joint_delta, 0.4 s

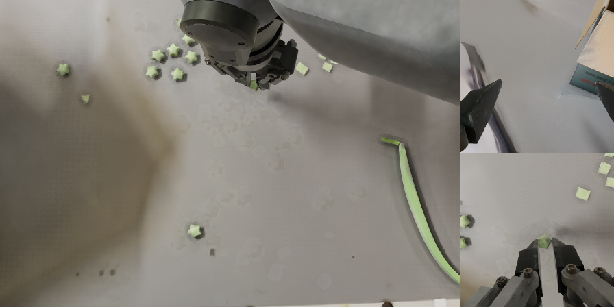R joints 4 49 -70 91 148 -17 63, 409 -155 35, 0 -1 -100, -21 -98 1, 15. L joints 103 -46 -87 -86 -25 11 74, 289 580 254, 71 -39 -59, -47 -88 1, 88. Camera 146 -197 857, 21 8 -97, 3 -100 -8

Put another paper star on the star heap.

R497512511488504496509498
